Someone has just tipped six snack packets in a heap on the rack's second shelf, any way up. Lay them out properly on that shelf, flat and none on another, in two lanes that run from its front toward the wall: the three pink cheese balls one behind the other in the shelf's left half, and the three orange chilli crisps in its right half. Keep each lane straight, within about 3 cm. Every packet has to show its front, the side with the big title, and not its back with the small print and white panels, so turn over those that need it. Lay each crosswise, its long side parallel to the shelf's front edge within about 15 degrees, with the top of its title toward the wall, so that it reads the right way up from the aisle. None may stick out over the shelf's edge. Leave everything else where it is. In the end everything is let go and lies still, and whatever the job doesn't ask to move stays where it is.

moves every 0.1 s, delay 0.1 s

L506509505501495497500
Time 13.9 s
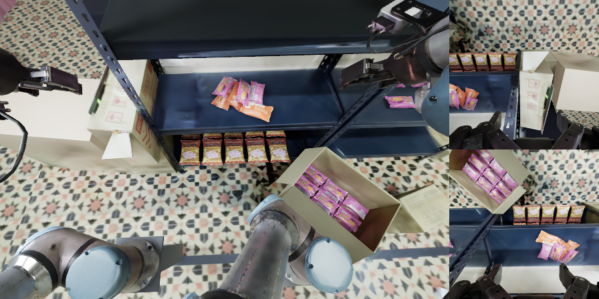C565 R580586335499589546400500497087 L413587329498588548400499497087

L513518510503490493500
L526538521505480485500
L538555531508471478500
L547569538508465472500
L553578543508461468500
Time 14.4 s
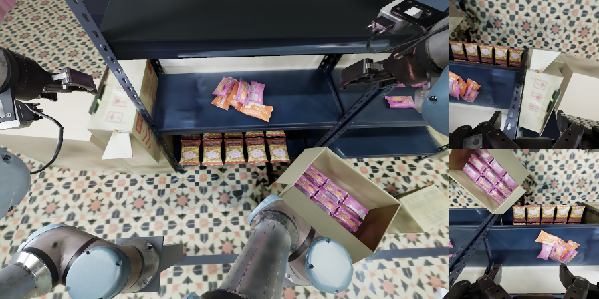C565 R580586335499589546400500497087 L418595334500586551402510483087

L557583545507459465500
L558585545506458463500
L559584547504458461500
L560583548503458460500
L561580551500458458500
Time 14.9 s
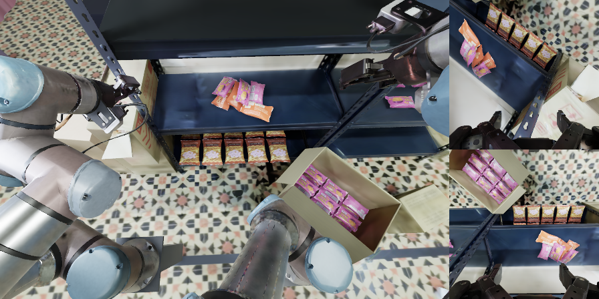C565 R580586335499589546400500497087 L435619348507581558427544447087

L562578554499458457500
L564573558496458455500
L565570562494458454500
L567564566491458453500
L568559570489458452500
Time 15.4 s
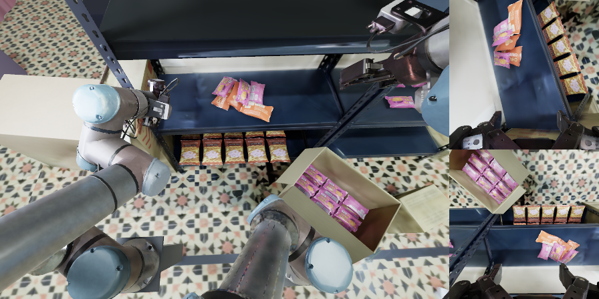C565 R580586335499589546400500497087 L454642365516577562482564425087

L569553575486458451500
L569548579483458451500
L569542582480459451500
L569538585477459452500
L568534585475460453500
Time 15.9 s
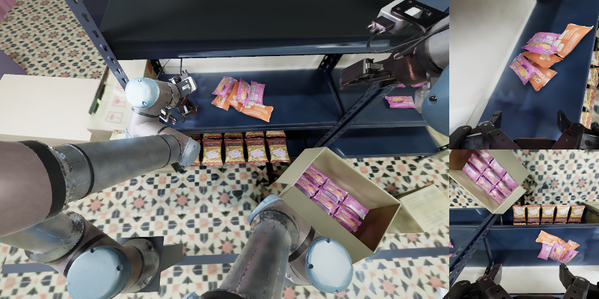C565 R580586335499589546400500497087 L475657387528575560546545423087

L567532585472461455500
L561530577473465460500
L555527569474469465500
L542524553481478475500
L531521539486485483500
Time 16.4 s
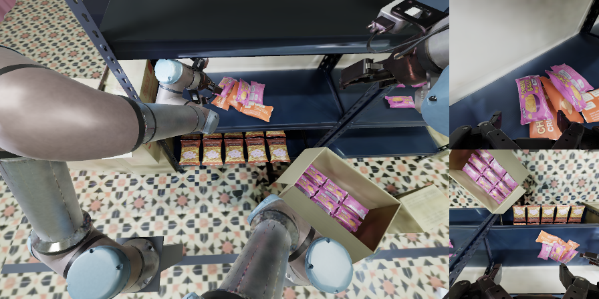C565 R580586335499589546400500497087 L492666409539575554581501441087

L519515525492491490500
L511510514496496495500
L505506508498498498500
L502503504
L501502502
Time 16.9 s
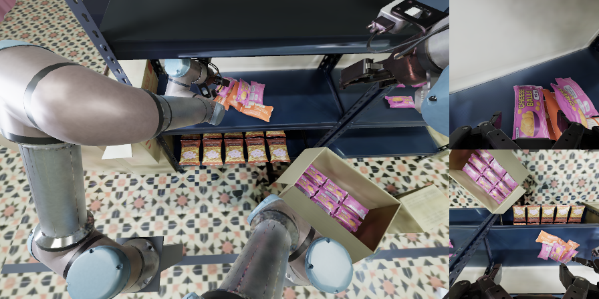C565 R580586335499589546400500497087 L500671419543575550586483452087

hold
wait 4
L502508507498498500500
L505516514497497500500
L509523518497497501500
L511527521497497501500
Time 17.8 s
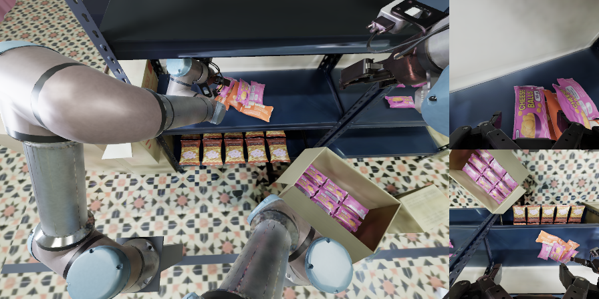C565 R580586335499589546400500497087 L501673421542576550587482454087

L512526518
L512523515
L509517511
L507512508
L505508505500500500460
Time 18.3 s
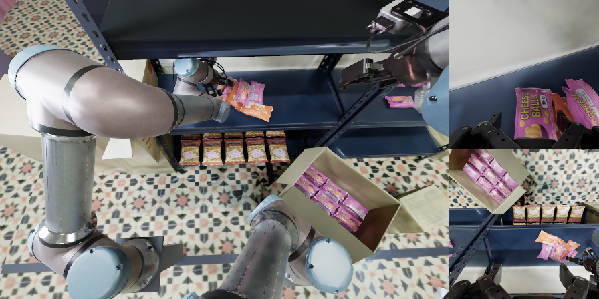C565 R580586335499589546400500497087 L504680426541577549588482456087

L503505503500500500460
L502503502500500500460
L501501501
L501500501500500500460
L501500500500500500460
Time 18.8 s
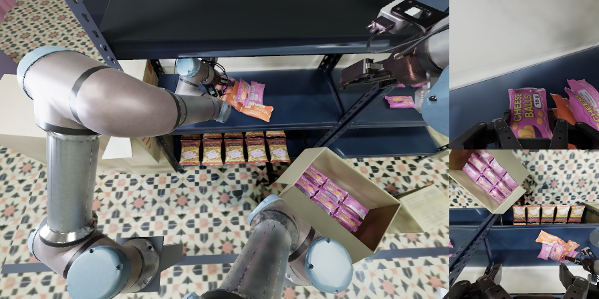C565 R580586335499589546400500497087 L504681427540577549588482456061

L501500500500500500460
L500500500500500500460
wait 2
L497489495
L495478491
L479475490508509511490
L465473491515518523490
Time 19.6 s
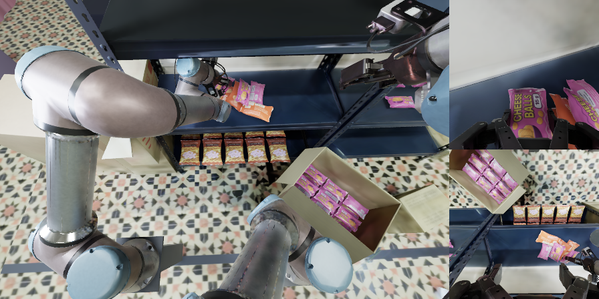C565 R580586335499589546400500497087 L504680426540577549588482456061

L451483494520528535490
L442491498523535544490
L438498500520540549490
L436503501517543552490
L438505502511543551490
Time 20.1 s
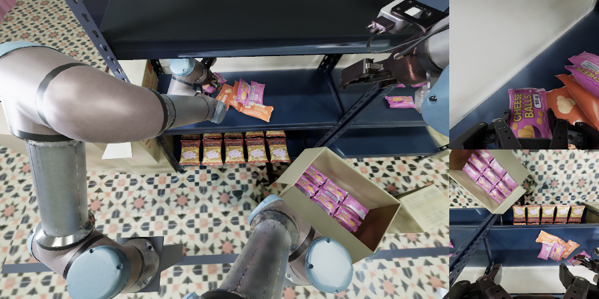C565 R580586335499589546400500497087 L491676425527580554571521433061

L441506502506542549490
L447509504501538543490
L452511506498534537490
L463516510498524526490
L472521514498516517490
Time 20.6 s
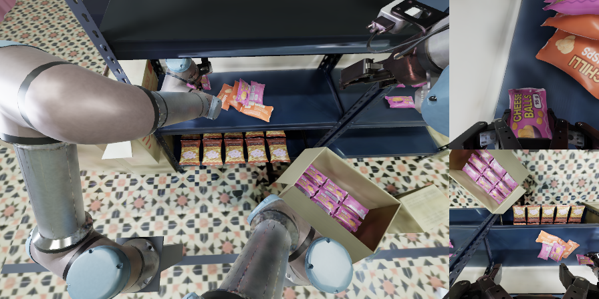C565 R580586335499589546400500497087 L475678425511585552525548416061

L480522513499509509490
L487520512499504505490
L491514508499502502516
L495510505500501501516
L497506502500500500516
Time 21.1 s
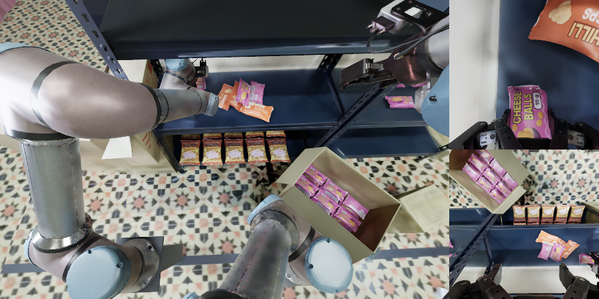C565 R580586335499589546400500497087 L468684429505587550506549413061

L498504501500500500516
L499502500500500500515
hold
hold
hold
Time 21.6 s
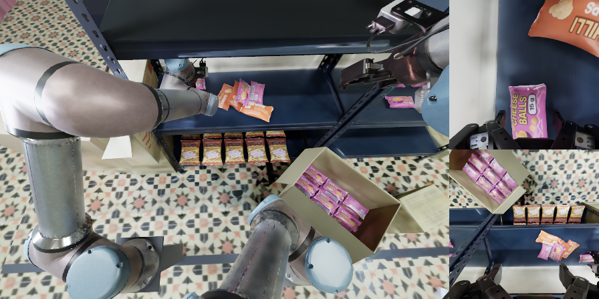C565 R580586335499589546400500497087 L468685429505587550506549413076

L500488495
L500476490
L519469482502487488460
L538465476505475476460
L557470472504462463460
L570475471502454454490
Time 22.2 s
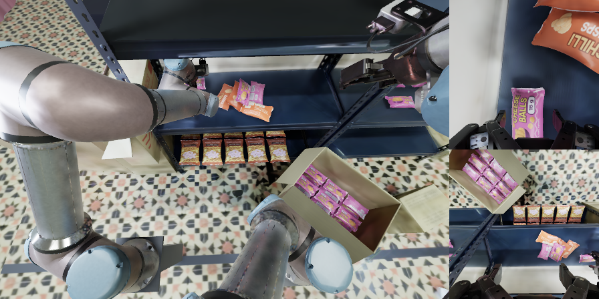C565 R580586335499589546400500497087 L471679426507585551517550415070

L576480470497450450460
L579484470492449448465
L574487472488453453476
L569490475485458458476
L555497482487469470486
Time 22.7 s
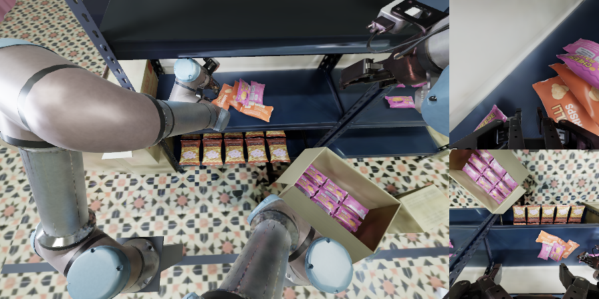C565 R580586335499589546400500497087 L493674418521580556575524438021

L543503489491480480500
L528504495494488489500
L517505498497494494500
L510503499498497497500
L505501499
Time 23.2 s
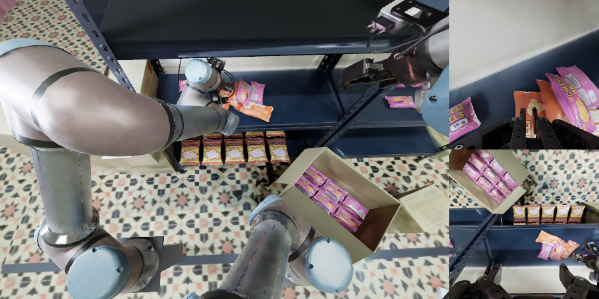C565 R580586335499589546400500497087 L504674414526580554589501455012

L503500500
L502500500
hold
hold
hold
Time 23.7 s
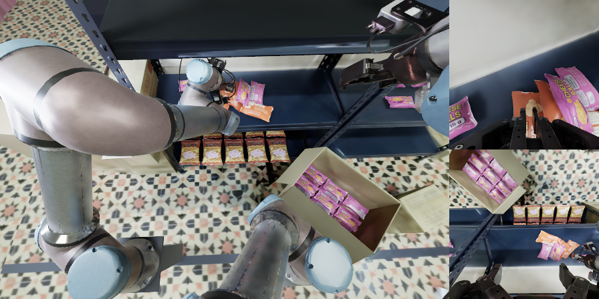C565 R580586335499589546400500497087 L505675414527580553590500456012

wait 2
L503508501
L506517502
L506520503
L506521504
L504517504
L503514504
L502510503
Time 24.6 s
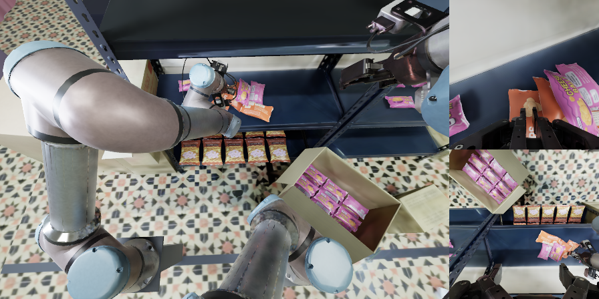C565 R580586335499589546400500497087 L507680415527580553590500456012

L501506502
L498504500
L495502498
L489501494
L483501491
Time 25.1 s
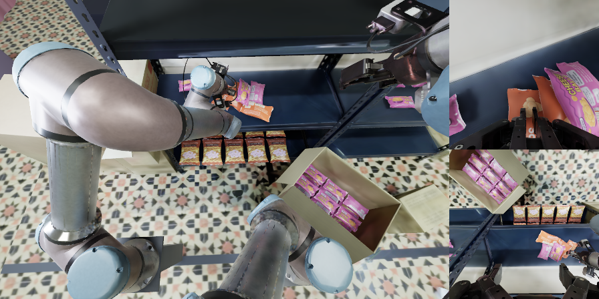C565 R580586335499589546400500497087 L508682415527580553590500456012

L477499487
L473497484
L471497482
L469497481
L470498482
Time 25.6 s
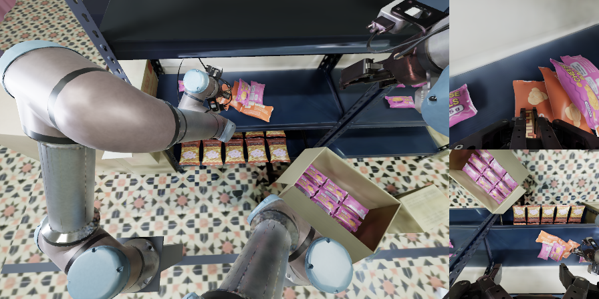C565 R580586335499589546400500497087 L501683411527580553590500456012

L471498482
L476498486
L480498488
L487497492
L491496495
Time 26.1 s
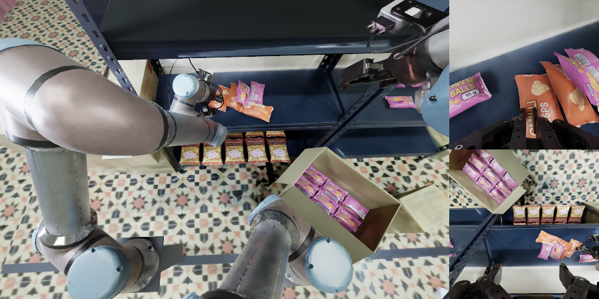C565 R580586335499589546400500497087 L494683406527580553590500456012

L494490496
L495484496
L492484485501500500540
L488486475501500500540
L486492468501500500540
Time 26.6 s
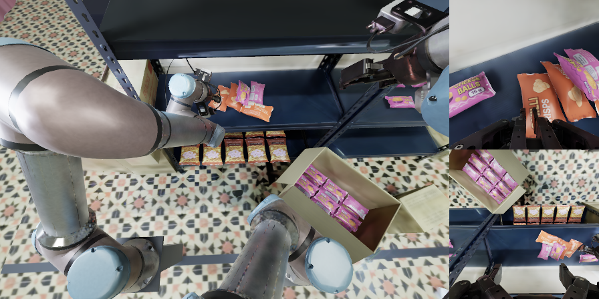C565 R580586335499589546400500497087 L491680404527580553590500456012

L485497464501500500540
L487499470500500500540
L489500476500500500540
L493499485500500500536
L496498491501500500536
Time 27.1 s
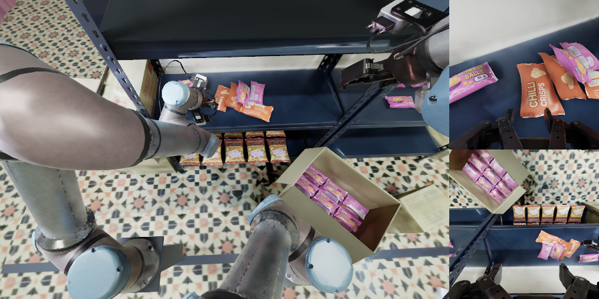C565 R580586335499589546400500497087 L487679395527580553589500455057

L497498496501500500525
L498498498501500500511
L499498499
L499498500
hold
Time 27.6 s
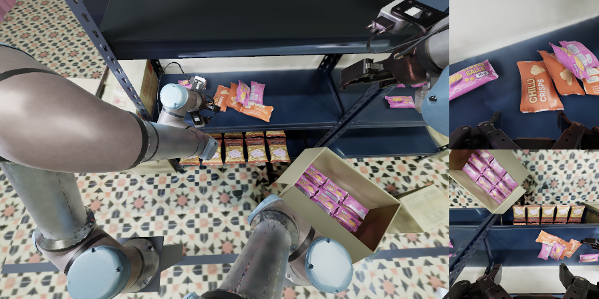C565 R580586335499589546400500497087 L487679393527580553589500455088

hold
hold
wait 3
L507502501501497505500
L515503502502495510500
L528506503504491517500
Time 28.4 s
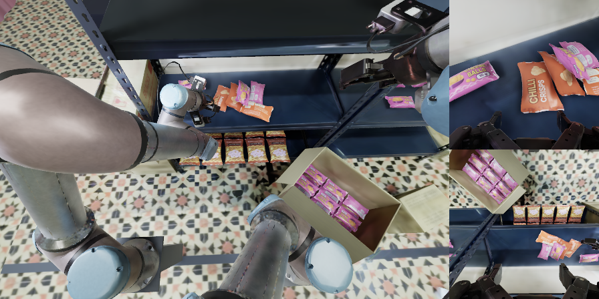C565 R580586335499589546400500497087 L487679393525580554590501456088

L539509505506489522500
L537516508506490521500
L532522512505492518500
L522522513504495513500
L514522514502497508500
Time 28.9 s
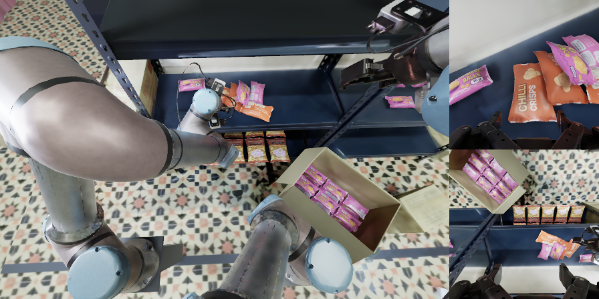C565 R580586335499589546400500497087 L496682396505580560591521465088

L507518511501498504500
L503513508
L496509507500504501500
L491506507500508501500
L486504509500522500500
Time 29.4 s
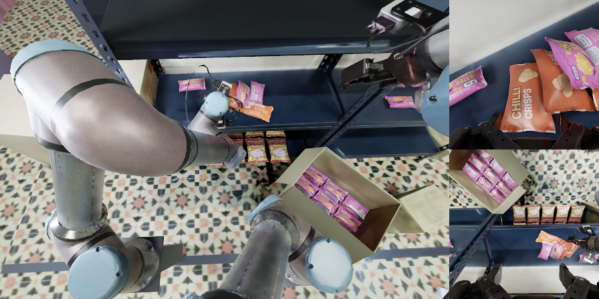C565 R580586335499589546400500497087 L498686399500579561591526467088

L483503510500534500500
L482503512500544500500
L482502513500550500500
L486501512501545500500
L489500511501537500500
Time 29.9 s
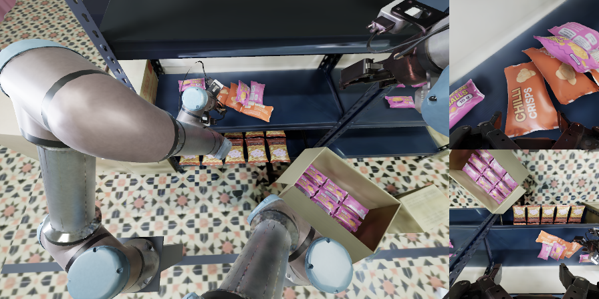C565 R580586335499589546400500497087 L494687402517580558577525442088

L492494503501525500500
L493489495501515500500
L496482494495509495500
L499475496491505489500
L500476498489503488500
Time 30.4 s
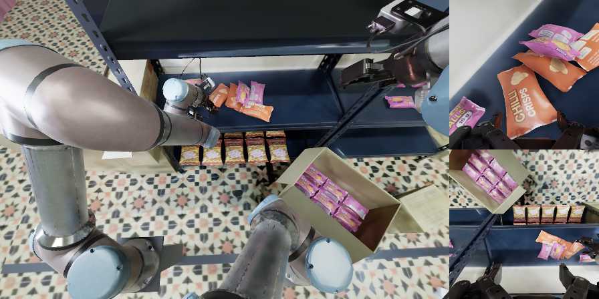C565 R580586335499589546400500497087 L491686403534579550556526421088

L502477500489502487500
L502483501491501491500
L501489500494500494500
L501494500497500496500
L500497500
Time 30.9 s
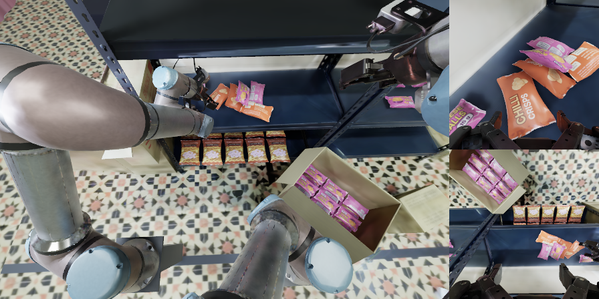C565 R580586335499589546400500497087 L491680403544580541556511418088

hold
hold
hold
hold
hold
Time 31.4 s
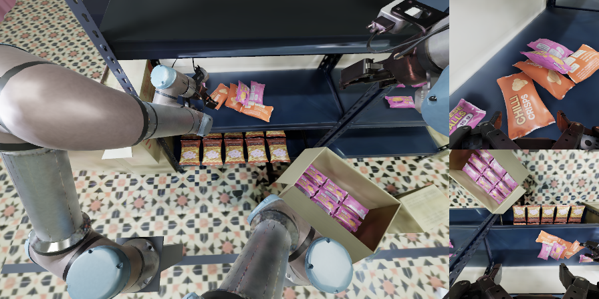C565 R580586335499589546400500497087 L491679403546579540556509418088

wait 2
L501505502503492494500
L501509504506484487500
L504516507508480484500
L506520510509478481500
L509522513507483486500
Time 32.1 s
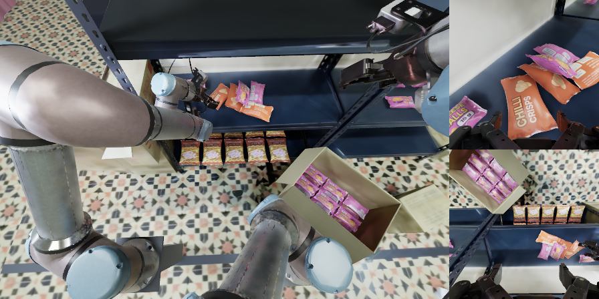C565 R580586335499589546400500497087 L492680404548573548565508424088

L512523514504488490500
L512521514502493494500
L512518513501497497500
L510514511
L507511508
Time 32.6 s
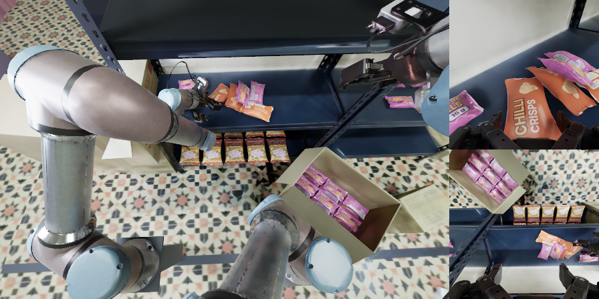C565 R580586335499589546400500497087 L494686408549566557574504433088

L505507505500500500460
L503505503500500500460
L502503502500500500460
L501502501
L501502500500500500460
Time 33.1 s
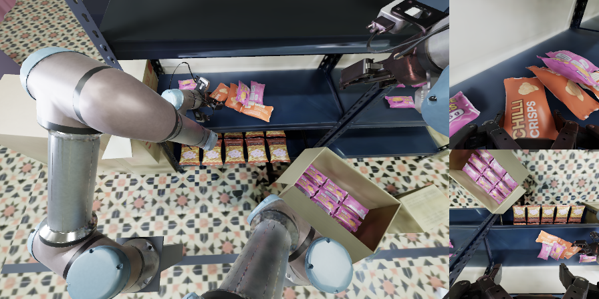C565 R580586335499589546400500497087 L496688410549565558574504433078

L500502500500500501460
L500502500500500501460
hold
hold
hold
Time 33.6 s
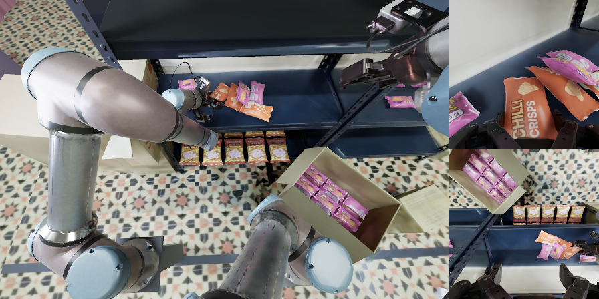C565 R580586335499589546400500497087 L496688410549565558574504433077

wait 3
L490496494
L479492490
L482474487500506502490
L487457487501512504490
L515441496503520507490
L539432504505526509490
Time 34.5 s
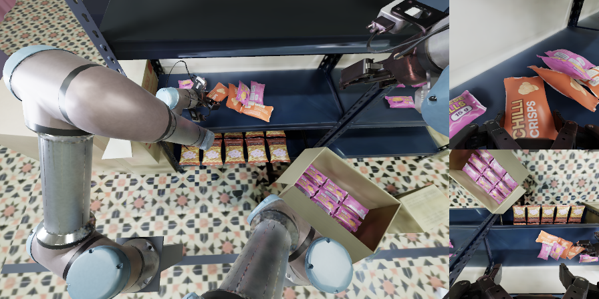C565 R580586335499589546400500497087 L493684408550566556571506430077

L564436515506530510490
L582441522507532510490
L593457529507531509490
L600470534508530508490
L603486537507528506490
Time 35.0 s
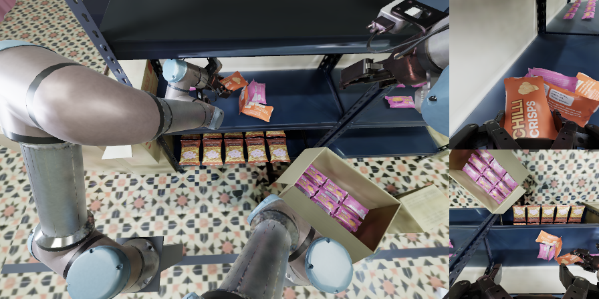C565 R580586335499589546400500497087 L508669411557569545549515414077

L605500539507526506490
L604510541506524505490
L603518542506523504490
L602524543506521503490
L602527543506521502490
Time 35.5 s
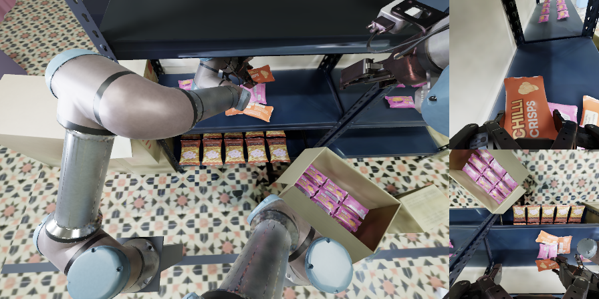C565 R580586335499589546400500497087 L542668425563570532521525405077

L599529542506520502490
L596531541506519502490
L579534535505516501490
L564536530504512501490
L542533521502508500490
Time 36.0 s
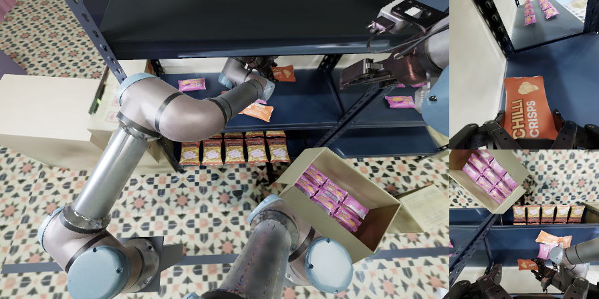C565 R580586335499589546400500497087 L571677438567570523501531405077

L526530515501505500490
L514521508501503500514
L507514505500501500509
L503507502500501500509
L502503501500500500509
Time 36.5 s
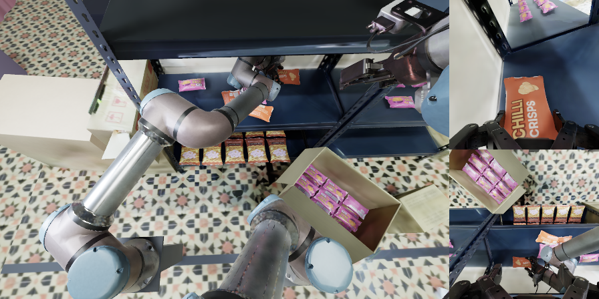C565 R580586335499589546400500497087 L580685442568570521496532405077

L501501500500500500508
hold
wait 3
R502511507501499500500 L498487497
R505522513502499500500 L497475494
R510547528505497500500 L482469476503500502500
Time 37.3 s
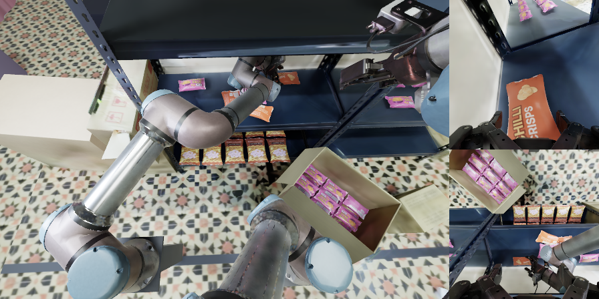C565 R581587335499589546400500497087 L580686442568570520496532405086

R514569540507496500500 L468463458507500503500
R517586550508495500500 L452469439510500506500
R519597556509495499500 L441474425513500508500
R519602559510494499500 L432479417514500509500
R519605560510494499500 L427482412515500510500
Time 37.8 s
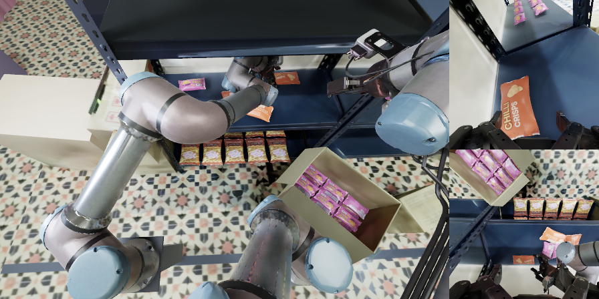C565 R585607347497585552400501493087 L570677430565572525494538408086

R519606560510494499500 L421484414514500510500
R519607560510494499500 L417486416514500510500
R518606559510494499500 L412487422514500510500
R518605559511495499500 L408487426514501510500
R516596553510495499500 L404488432513501511500
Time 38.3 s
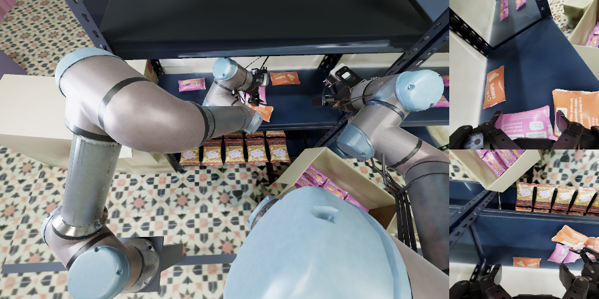C565 R592638366495579561401503488087 L547673405557574536490550414086

R514586548509496499500 L401488437513501511500
R510568536507497499500 L397489443512500511500
R507552528505497500500 L394489448511500510500
R504534517503498500500 L392490452511500510500
R502520510 L391490455510500510500
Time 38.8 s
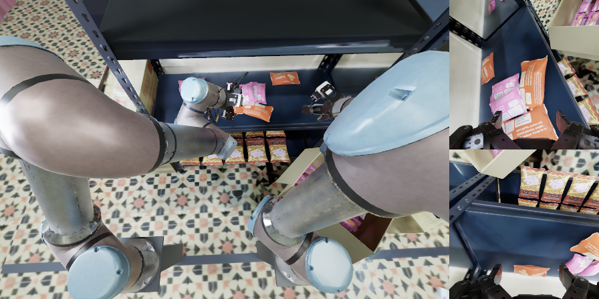C565 R596662380493574567401505484087 L518670386549574545483559421086

R501510506 L392490457510500510500
R500505503 L393490459510500510500
R500502502 L403491463509500509500
L412492466508500508500
L431494473506500506500
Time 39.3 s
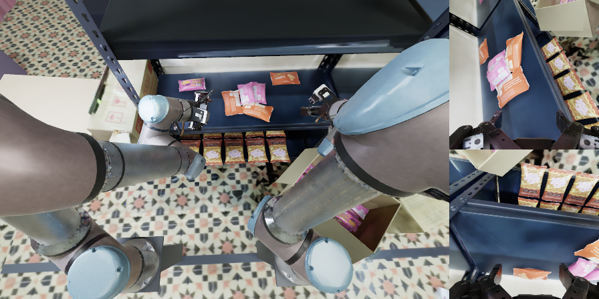C565 R597666381492573568402505483087 L489668375542574552477564427086

L447495480505500505500
L466496487503500503500
L480497492
L489498496
L495498498
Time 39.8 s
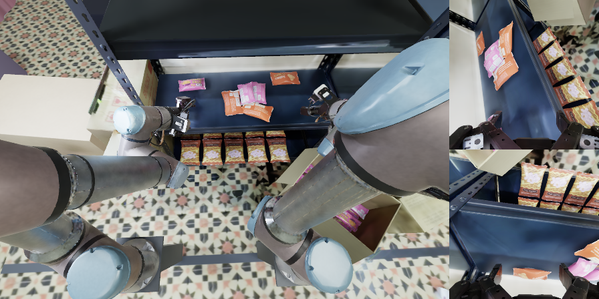C565 R597666382492573568402505483087 L471666368538573556473567431086

L497499499
hold
hold
hold
hold
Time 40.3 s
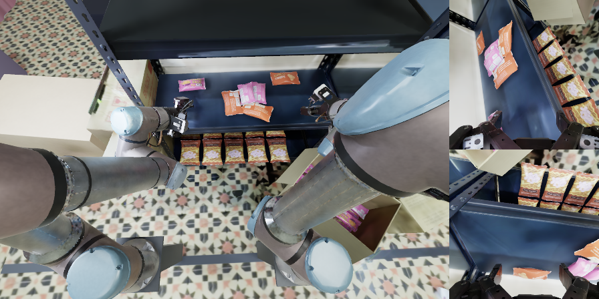C565 R597666382492573568402505483087 L470666367538573556473567431086

hold
L511502505502504507500
L521505511503508513500
L543510522506516527500
L561514532507524539500
L576518539507531548500
L585520544506536553500
L589520545503539555500
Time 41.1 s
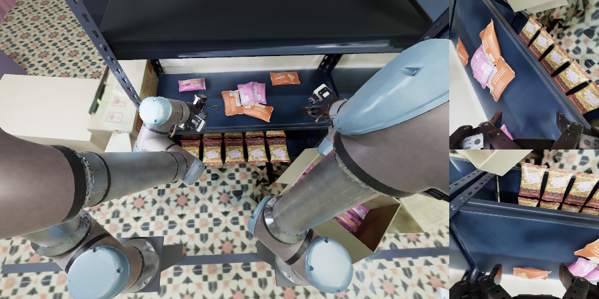C565 R597666382492573568402505483087 L483669375526580555443558442086

L591520546501541555500
L583519542498538550500
L575518538496534545500
L554518530496525533500
L536518523497517523500
